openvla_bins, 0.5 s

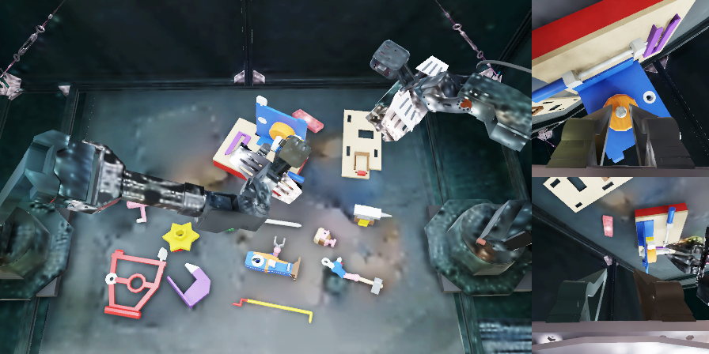R 203 -121 882, -49 0 87, -62 70 -35, 32. L 15 -55 992, 19 -59 79, -78 -57 -24, 19. Camera 961, 1 -45 -89

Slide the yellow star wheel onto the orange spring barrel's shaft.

128 128 128 128 128 128 148 128 128 129 128 128 128 87
